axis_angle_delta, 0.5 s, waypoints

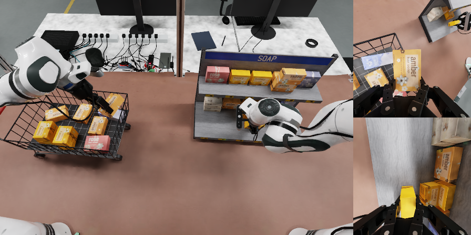R 549 -371 101, 38 -14 -91, 92 -2 39, 36. L 471 314 314, -5 -43 -90, -49 -77 40, 58. Camera -6 10 1011, 54 1 -84, 2 -100 0

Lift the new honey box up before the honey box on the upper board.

right position: -5.5 0.1 4.9; rotation: 0.03 0.98 -0.18 12.8; gripper: 0.0
left position: 0.0 0.0 0.0; gripper: 1.8
